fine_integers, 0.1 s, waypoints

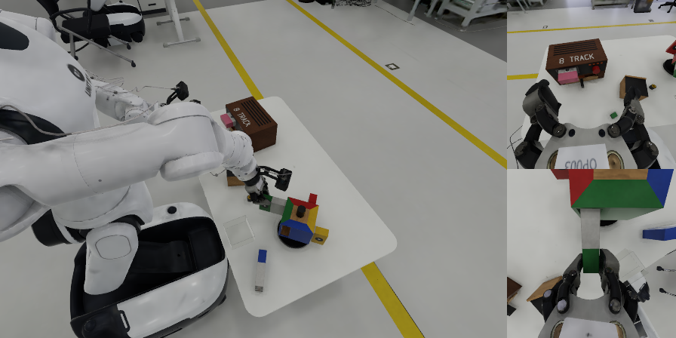R 496 -157 115, 33 -29 -90, -65 -76 0, 28. L 399 239 220, 95 -10 -29, -10 -99 0, 120. Camera 281 -559 865, 24 57 -78, 92 -39 0
49636,-15711,11502,27378,-10033,6315,2825,39928,23943,22027,24749,-1242,18297,12020

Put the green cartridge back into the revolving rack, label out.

50375,-16270,11525,27384,-10177,6336,1222,39832,23970,21942,24760,-1272,18276,12020
